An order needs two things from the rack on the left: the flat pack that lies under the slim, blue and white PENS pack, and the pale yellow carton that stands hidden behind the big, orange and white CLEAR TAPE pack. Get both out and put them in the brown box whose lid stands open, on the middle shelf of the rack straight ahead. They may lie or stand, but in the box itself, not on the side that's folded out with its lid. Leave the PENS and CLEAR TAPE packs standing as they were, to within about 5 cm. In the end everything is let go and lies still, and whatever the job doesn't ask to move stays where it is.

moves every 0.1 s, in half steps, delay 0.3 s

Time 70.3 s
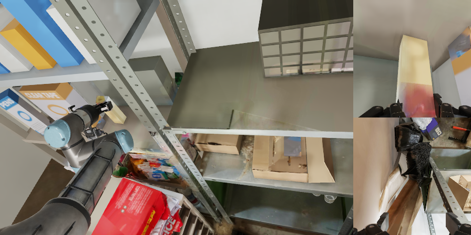C547 R599633285511588546403499525087 L360656421500553585400501500047

L502472472494500500490
L504478462492498500490
L504484456490498501490
L505490452490498501490
L505494452488496501490
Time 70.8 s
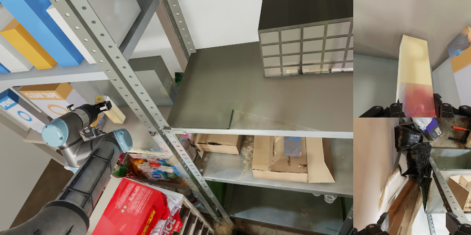C547 R599633285511588546403499525087 L361654419500554584400501500047

L505494450488496501490
L505496450488496501490
L505496450488496499490
L505496450488496499490
L504496460492498498490
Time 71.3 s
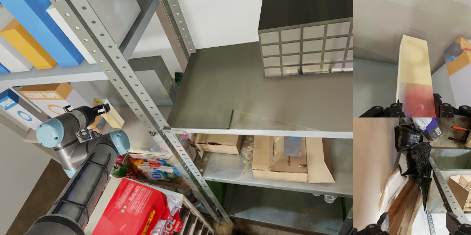C547 R599633285511588546403499525087 L361653413499559581400500498047

L504496464492498500490
L504496466492498500490
L504496468492498500490
L504496468492498500490
L502496468492498500490
